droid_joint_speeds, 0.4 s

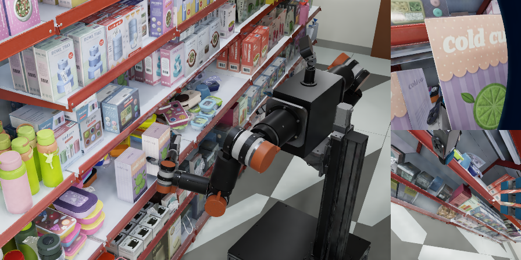R joints 115 -87 20 36 -64 -105 -14, 566 -491 -278, 69 14 -71, -15 99 5, 141, tips -102 -34 150, -164 -200 127, -135 -219 125, -105 -237 123. L joints -99 -83 -115 87 -79 -86 -5, 662 374 -162, 90 43 2, 40 -86 31, 110, tips -103 38 147, -139 177 140, -106 188 141, -73 195 139. Torso joints 492. Base. Head 30 30. Camera -808 1923 1256, 52 -67 -52, -79 -61 0

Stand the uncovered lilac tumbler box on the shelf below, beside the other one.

[0.00, 0.00, 0.00, 0.00, 0.00, 0.00, 0.00, 0.00, 0.000, 0.000, 0.000, 0.000, 0.000, 0.000, 0.000, 0.000, 0.000, 0.000, 0.000, 0.000, -0.20, 0.08, 0.04, -0.41, 0.01, -0.04, 0.18, 0.27, 0.000, 0.000, 0.000, 0.000, 0.000, 0.000, 0.000, 0.000, 0.000, 0.000, 0.000, 0.000, 0.000, 0.000, 0.000, 0.000, 0.00, 0.00]
